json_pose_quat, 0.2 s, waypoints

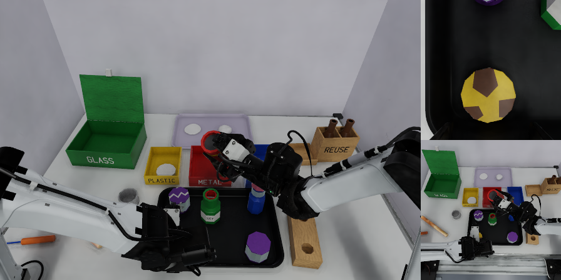R 330 -5 222, 65 76 3, -64 57 -52, 59. L 131 94 46, 44 -1 -90, -2 -100 1, 70. Camera -169 5 677, 75 0 -66, 1 -100 1
{"right": {"position": [0.330, -0.005, 0.222], "rotation": [0.709, -0.452, 0.529, 0.115], "gripper": 0.059}, "left": {"position": [0.131, 0.094, 0.046], "rotation": [0.005, 0.975, -0.007, 0.223], "gripper": 0.070}}

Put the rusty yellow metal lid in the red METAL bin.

{"right": {"position": [0.332, -0.006, 0.221], "rotation": [0.710, -0.449, 0.531, 0.111], "gripper": 0.019}, "left": {"position": [0.145, 0.097, 0.040], "rotation": [0.000, 0.967, 0.001, 0.256], "gripper": 0.069}}
